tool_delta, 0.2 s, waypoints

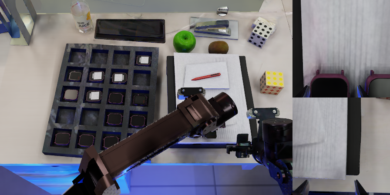R 280 791 264, -2 82 57, 100 1 1, 49. L 117 825 310, -1 95 30, 100 2 0, 50. Camera 914, 0 90 45, 100 1 0

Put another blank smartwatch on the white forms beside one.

R499499499502500499499 L499499497500500500499
